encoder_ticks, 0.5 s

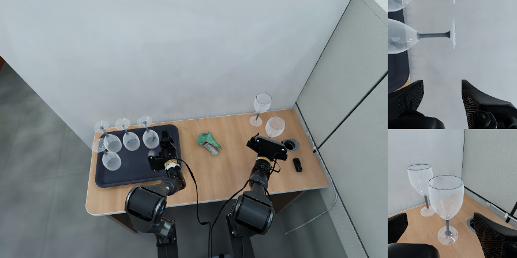R joints -34 71 -18 0 -30 0, 290 -328 171, 82 -49 -30, -51 -86 -1, 99. L joints -31 84 -17 -43 -62 -70, 347 117 185, 98 15 -9, 9 -1 100, 55. Camera -173 26 1047, 54 -4 -84, -11 -99 -3
1662,2858,1847,2052,1704,2053,99,1695,3006,1853,1559,1337,1252,55

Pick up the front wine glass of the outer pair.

1658,2853,1840,2061,1706,2049,99,1538,2978,1868,1586,1332,893,56
